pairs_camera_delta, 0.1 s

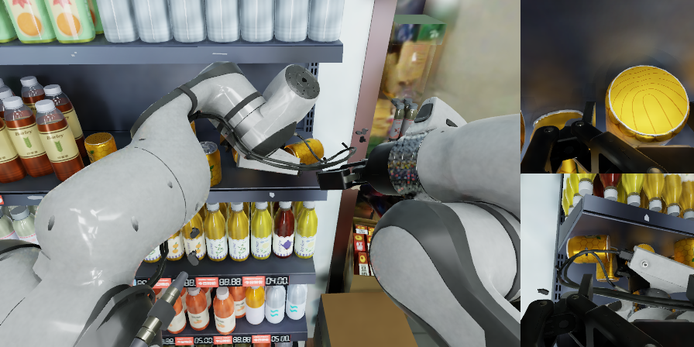R 142 -2 586, -34 3 94, -91 23 -33, 88. L -41 -56 859, -33 28 90, -94 -13 -30, 89. Camera 474, 0 -82 -57

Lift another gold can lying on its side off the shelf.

R: position x=+0 y=+0 z=+0 | L: position x=-1 y=+2 z=+3 rotation rx=+1.0 ry=+0.4 rz=+0.2 grip=-40
